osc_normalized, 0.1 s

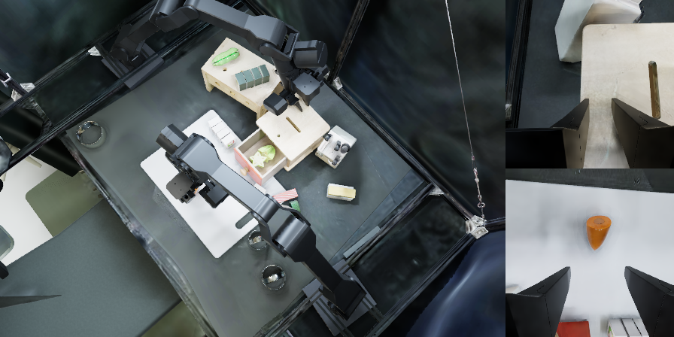R -90 4 93, -11 10 -99, -5 99 10, 52. L 259 -27 124, 6 -51 -86, -100 -3 -5, 21. Camera -137 -273 1061, 18 20 -96, 76 -65 0

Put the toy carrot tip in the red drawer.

[-0.006, -0.003, -0.004, 0.001, -0.004, -0.007, -0.22, 0.000, 0.000, 0.000, 0.000, 0.000, 0.000, 0.49]
